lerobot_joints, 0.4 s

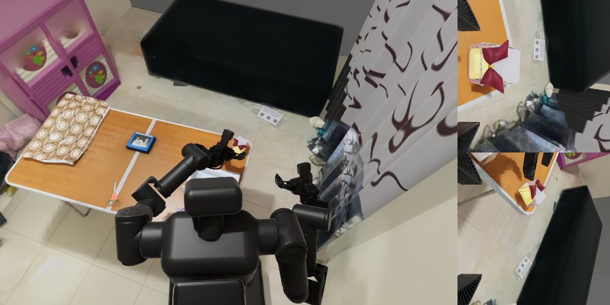R joints 25 -11 -32 -156 -2 71 41, 374 -336 201, 79 19 -58, 25 -97 2, 108. L joints -41 10 -50 -85 52 50 20, 566 -111 93, 59 -49 -64, -58 -81 9, 108. Camera -190 -34 1293, 52 -2 -85, -1 -100 2
{"right_j1.pos": 25.1, "right_j2.pos": -11.4, "right_j3.pos": -31.6, "right_j4.pos": -155.6, "right_j5.pos": -2.4, "right_j6.pos": 71.0, "right_j7.pos": 41.3, "right_grip.pos": 100, "left_j1.pos": -40.9, "left_j2.pos": 10.0, "left_j3.pos": -50.0, "left_j4.pos": -84.7, "left_j5.pos": 52.0, "left_j6.pos": 49.6, "left_j7.pos": 20.4, "left_grip.pos": 100}

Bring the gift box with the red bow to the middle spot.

{"right_j1.pos": 25.1, "right_j2.pos": -11.4, "right_j3.pos": -31.6, "right_j4.pos": -155.6, "right_j5.pos": -2.4, "right_j6.pos": 71.0, "right_j7.pos": 41.3, "right_grip.pos": 100, "left_j1.pos": -45.7, "left_j2.pos": 10.3, "left_j3.pos": -54.7, "left_j4.pos": -81.0, "left_j5.pos": 53.0, "left_j6.pos": 49.6, "left_j7.pos": 22.4, "left_grip.pos": 100}
